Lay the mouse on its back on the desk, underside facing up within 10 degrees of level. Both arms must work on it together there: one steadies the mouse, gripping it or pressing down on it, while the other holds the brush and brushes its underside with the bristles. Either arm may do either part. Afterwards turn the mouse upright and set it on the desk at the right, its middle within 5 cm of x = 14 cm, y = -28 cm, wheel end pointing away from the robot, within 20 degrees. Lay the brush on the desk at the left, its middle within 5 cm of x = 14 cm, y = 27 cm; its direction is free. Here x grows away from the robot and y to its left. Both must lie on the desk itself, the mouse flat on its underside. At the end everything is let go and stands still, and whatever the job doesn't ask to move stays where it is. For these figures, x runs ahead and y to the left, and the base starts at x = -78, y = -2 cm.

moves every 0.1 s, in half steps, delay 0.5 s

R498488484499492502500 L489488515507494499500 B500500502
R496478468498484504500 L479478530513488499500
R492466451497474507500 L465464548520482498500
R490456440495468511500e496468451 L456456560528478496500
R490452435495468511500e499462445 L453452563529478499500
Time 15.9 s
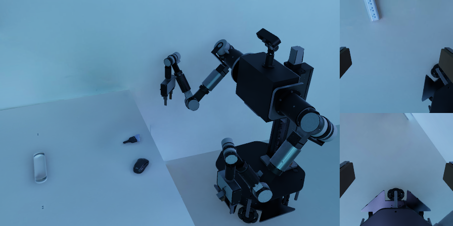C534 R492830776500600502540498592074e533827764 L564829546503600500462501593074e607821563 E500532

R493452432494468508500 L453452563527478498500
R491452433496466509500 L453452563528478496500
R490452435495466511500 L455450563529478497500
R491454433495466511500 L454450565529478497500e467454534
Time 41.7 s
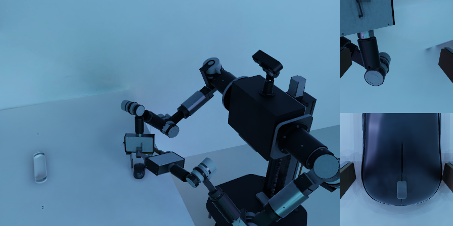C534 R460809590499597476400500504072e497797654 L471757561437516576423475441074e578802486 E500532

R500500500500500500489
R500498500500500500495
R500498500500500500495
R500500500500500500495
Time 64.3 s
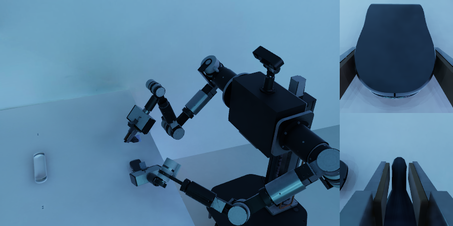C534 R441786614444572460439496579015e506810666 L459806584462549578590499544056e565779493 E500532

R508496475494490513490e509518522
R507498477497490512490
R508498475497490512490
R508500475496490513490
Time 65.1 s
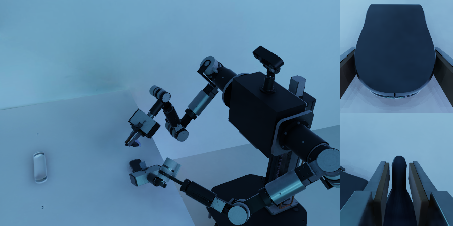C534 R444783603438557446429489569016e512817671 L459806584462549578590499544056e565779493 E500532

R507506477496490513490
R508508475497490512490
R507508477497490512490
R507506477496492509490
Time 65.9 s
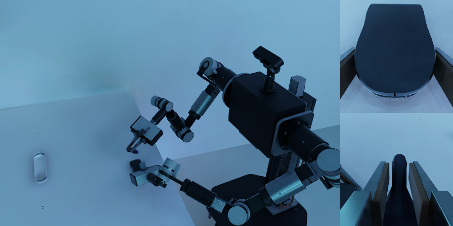C534 R447783592438540432422479559016e520825679 L459806583462549578590499544056e565779493 E500532

R507508477
R506510483
R505512489
R504514493
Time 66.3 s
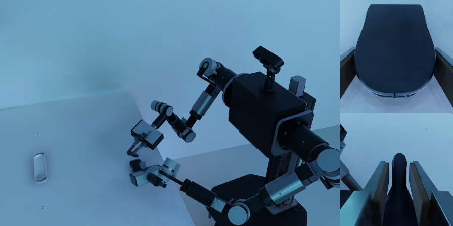C534 R448785587439535429421477556016e522827681 L459806583462549578590499544056e565779493 E500532

R503512495
R495508493
R486504489
R482500487
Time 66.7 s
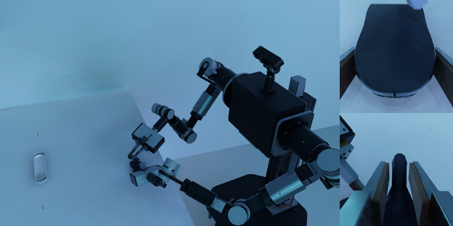C534 R450787583439535429421477556016e524827679 L459806583462549578590499544056e565779493 E500532

R482500487
R482500487
R481500489
R481500489
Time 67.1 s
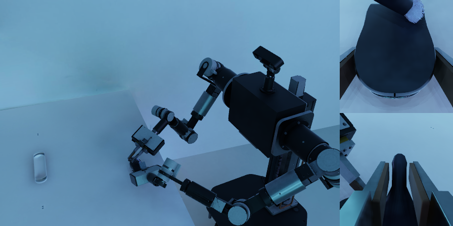C534 R449789581439535429421477557016e525827679 L459806583462549578590499544056e565779493 E500532

R484500488
R499500497
R512500508
R517500511
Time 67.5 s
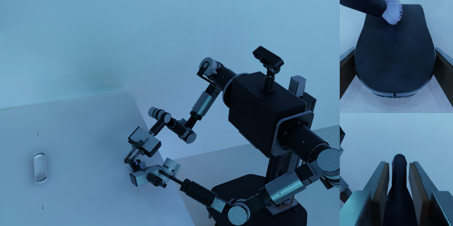C534 R445789578439536429421477557016e523826677 L459806583462549578590499544056e565779493 E500532

R519500511
R520502514
R520502514
R519500511
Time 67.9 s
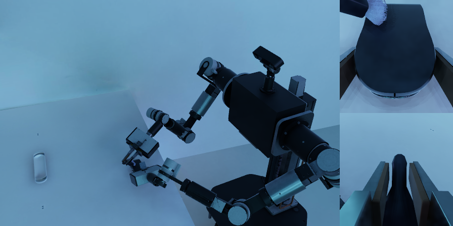C534 R443789577439535429421477556016e522825677 L459806583462549578590499544056e565779493 E500532

R517500511
R502502501
R489502490
R485500486
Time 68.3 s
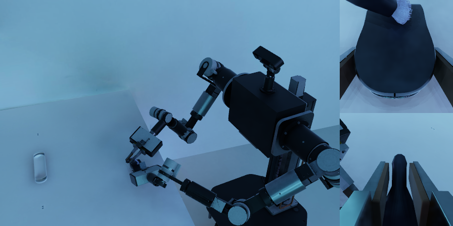C534 R448789580439535429421477556016e524827678 L459806583462549578590499544056e565779493 E500532

R482500487
R480500486
R481500484
R483500485
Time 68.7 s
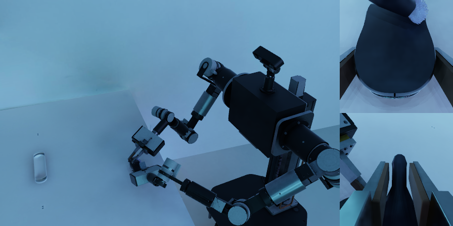C534 R449790581439535429421477556016e526828679 L459806583462549578590499544056e565779493 E500532

R484500488
R499500497
R514500507
R519500511
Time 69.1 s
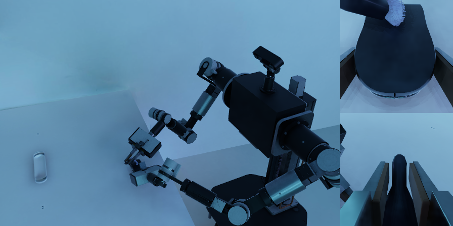C534 R445790578439536429421477557016e523826677 L459806583462549578590499544056e565779493 E500532

R519500511
R519502511
R521502512
R519502511
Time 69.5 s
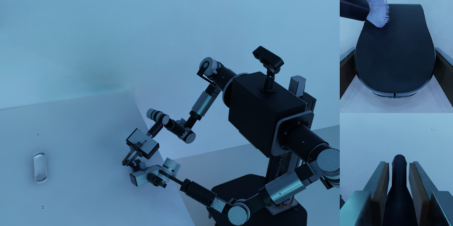C534 R444790576439535429421477556016e522825677 L459806583462549578590499544056e565779493 E500532

R517502511
R502500501
R488500492
R484500488
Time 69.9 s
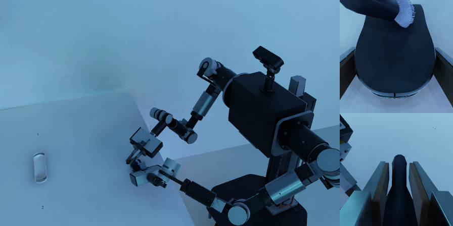C534 R448790579439535429421477556016e525827678 L459806583462549578590499544056e565779493 E500532

R482500487
R481500484
R481500484
R483500485
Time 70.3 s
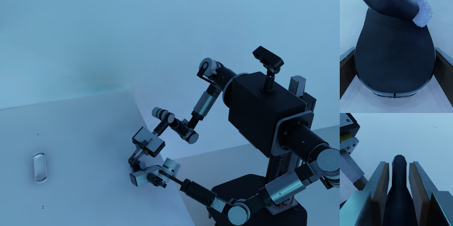C534 R450790580439535429421477556016e526828679 L459806583462549578590499544056e565779493 E500532

R484500488
R485492490
R485484495
R478474496
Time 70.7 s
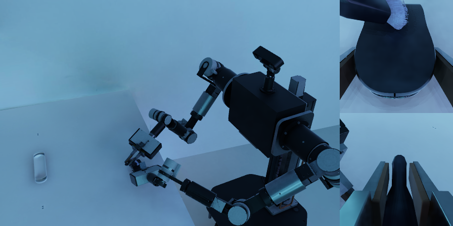C534 R446791577439536429421477557016e524826677 L459806584462549578590499544056e565779493 E500532

R470466494
R474470494
R480478495
R490488497
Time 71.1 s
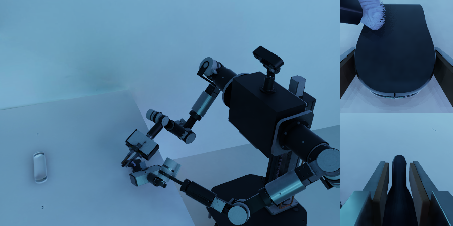C534 R442790574439536429421477556016e521824675 L459806584462549578590499544056e565779493 E500532

R498496499
hold
hold
R502502492504500495490 L501492498
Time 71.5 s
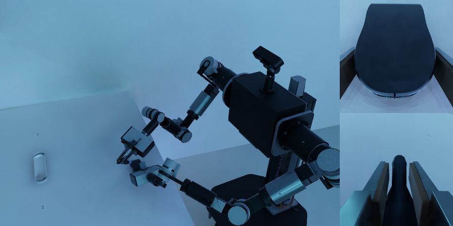C534 R437784573439536429421477556016e516821673 L459806584462549578590499544056e565779493 E500532

R503508486506502492490 L504484495
R503506484504502491490 L512484490501498498500
R504508482504502491490 L517490484
R504508482504502491490 L518496482503498495500
R504508482504502491490 L518496482504498493500
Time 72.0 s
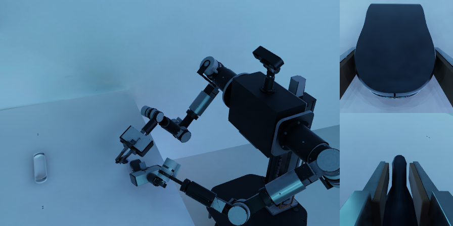C534 R436784573439537429421477556016e515819671 L459806584462550578590499544056e565779493 E500532

R504508482506502492490e481480489 L520496483504498495500
R504508482506502492490e478480491 L520496483504496495500
R502508483506502492490 L519498480504496493500
R504510482504502491490 L519498480504498493500
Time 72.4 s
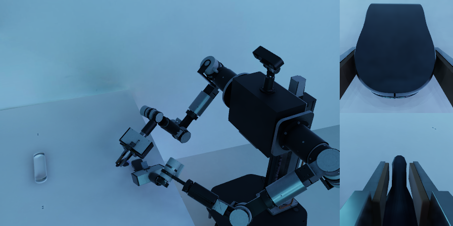C534 R437786570441544432420480557016e514816667 L461804581462550578589498545056e566780489 E500532

R504508482504502491490 L520498483504498493500e516522490
R503508484507502490490e481478489 L520498483503496495500e517524493
R504508482504502491490e478478489 L517498484504496495500
R503508484504502491490 L518498482505498494500
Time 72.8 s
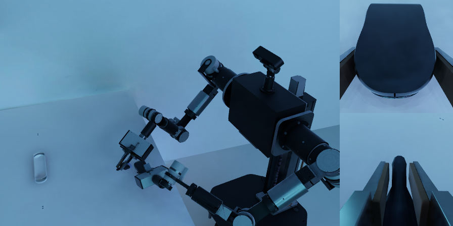C534 R438789566443550435420483557016e511813663 L466803578463549579588492546056e569783484 E500532

R505510485506502492490 L520498483504498493500
R506508483506502492490 L520498481504496493500
R506510483504502491490 L519498480505496494500
R505510485504502491490 L518498482504498495500
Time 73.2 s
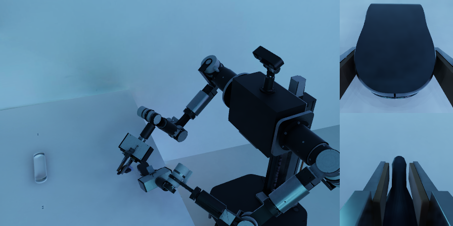C534 R439791562446557438420487558016e509808659 L470803574463549579587487548056e572786481 E500532

R505512485507502490490e485478490 L520498483503498495500
R507512486506502492490e482478491 L520498483504496493500e518518491
R505510489506502492490 L518498482504496493500e517520493
R508514488504502491490 L520498483503496495500
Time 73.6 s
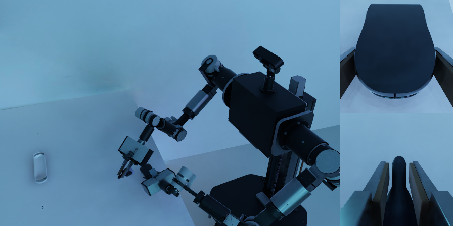C534 R440794559449563441420490559016e508805656 L474803570464548580585481549056e575788477 E500532

R508512488504502491490 L520498481504498495500
R509514491505502489490 L519498480505498494500
R509514491504502491490 L518498482504496493500
R510516494506502492490 L520498483503496495500
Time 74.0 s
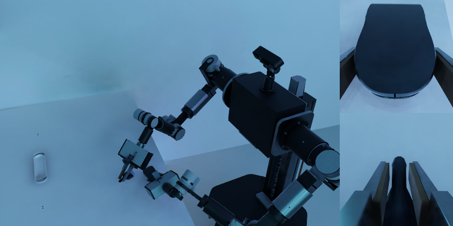C534 R441797556453569445420493559016e506801653 L478802566465548581583476551056e579791474 E500532

R511516496506502492490 L520498483503498495500
R510514498504502491490e490488497 L518498482504498493500
R512516499504502491490e489490499 L518496482505496494500
R509516500505502494490 L520498481505496494500
